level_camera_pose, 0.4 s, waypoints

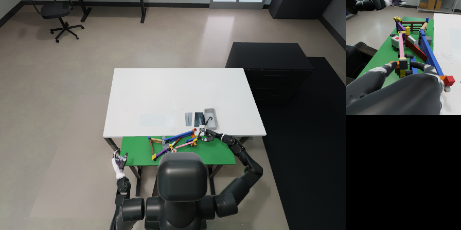R 199 1127 559, -88 39 -25, -28 -1 96, 23, tips 2 91 166, 2 134 185, -10 96 122, -27 101 119, -48 106 117. L -322 1081 434, 46 -41 79, -86 3 51, 53, tips -5 91 166, -4 160 173, 7 110 114, 24 113 115, 42 111 114. Camera 1249, 1 83 56, 100 -1 0
R550782390412539475472499596023t500500500i500500500m500500500r500500500l500500500 L419770359546459579414503551053t500500500i500500500m500500500r500500500l500500500

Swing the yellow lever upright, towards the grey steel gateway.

R548784389412539474472500596025t500501500i500499500 L419770358546459579414503551057
